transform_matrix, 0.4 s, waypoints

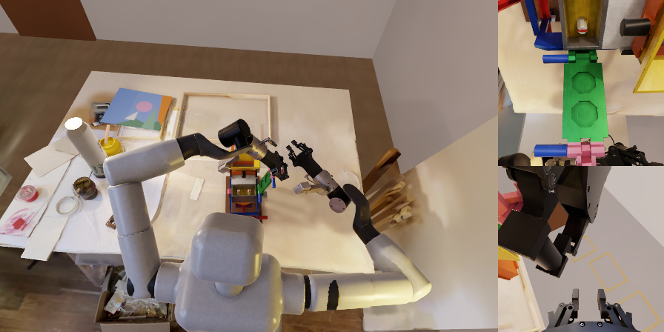R 497 -173 297, 66 70 28, 12 -47 88, 24. L 394 -142 293, 7 -64 -77, 100 10 0, 40. Camera -195 -36 1152, 57 1 -82, 6 -100 3
right matrix: -0.743 0.122 0.658 0.497 0.542 -0.468 0.698 -0.173 0.393 0.875 0.281 0.297; gripper: 0.024
left matrix: -0.073 0.995 0.067 0.394 0.765 0.099 -0.636 -0.142 -0.640 0.004 -0.768 0.293; gripper: 0.040

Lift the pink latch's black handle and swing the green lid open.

right matrix: -0.743 0.122 0.659 0.497 0.542 -0.469 0.698 -0.173 0.393 0.875 0.282 0.297; gripper: 0.025
left matrix: -0.073 0.995 0.066 0.395 0.762 0.098 -0.641 -0.149 -0.644 0.004 -0.765 0.289; gripper: 0.028
